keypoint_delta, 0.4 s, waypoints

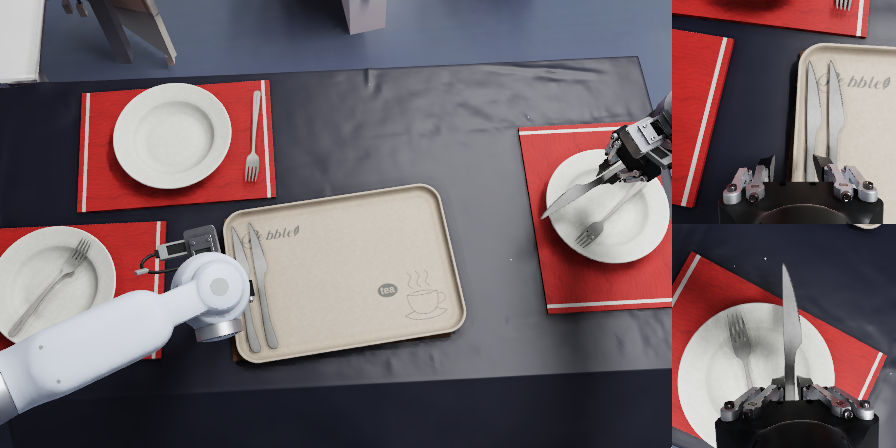R 440 1126 510, -16 99 4, -51 -12 85, 14. L -173 1168 321, -6 97 25, 97 -1 25, 44. Camera 1225, 0 93 36, 100 0 0

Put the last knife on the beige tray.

R390494459450490516482494499 L357454497482499511487499476
